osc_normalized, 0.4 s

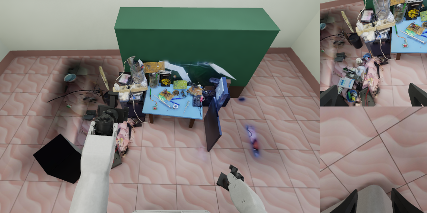R 317 -317 92, 9 -5 -99, -55 -84 0, 43. L 591 282 502, 78 7 -62, -3 -99 -16, 89. Base. Camera 158 59 1149, 57 1 -82, 0 -100 -1

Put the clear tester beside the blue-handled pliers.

[0.000, 0.000, 0.000, 0.000, 0.000, 0.000, 0.04, 0.000, 0.000, 0.000, 0.000, 0.000, 0.000, -0.98, 0.126, 0.011, 0.009]
